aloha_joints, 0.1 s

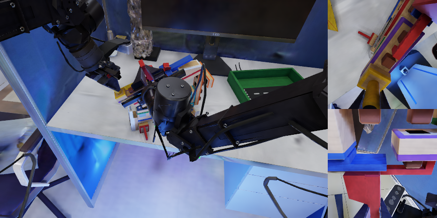R joints 51 107 57 59 34 152, 390 50 236, 94 32 7, -27 88 -40, 12. L joints -17 108 103 -70 16 22, 378 133 183, 12 -37 -92, -69 -70 19, 18. Camera -57 8 536, 71 -2 -71, 0 -100 3
[-0.289, 1.880, 1.806, -1.219, 0.276, 0.391, 0.20, 0.897, 1.871, 0.989, 1.022, 0.599, 2.659, 0.13]

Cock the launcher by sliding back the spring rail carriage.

[-0.289, 1.880, 1.806, -1.219, 0.277, 0.393, 0.00, 0.883, 1.853, 0.978, 1.015, 0.584, 2.662, 0.00]
